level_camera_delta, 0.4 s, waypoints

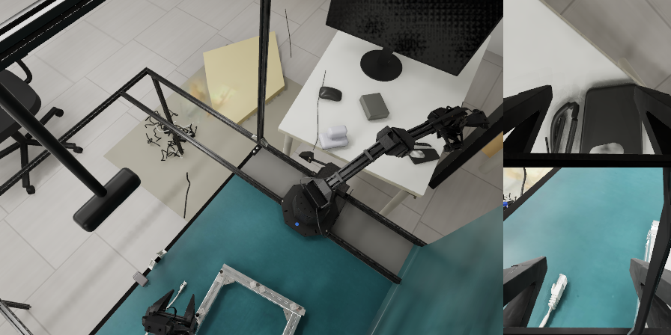R -216 1105 129, 23 33 92, 97 -8 -22, 62. L 777 1162 723, 26 97 3, 13 0 -99, 61. Camera 1220, 0 89 46, 100 0 0

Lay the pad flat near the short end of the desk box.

R500500500 L492508486501499499500
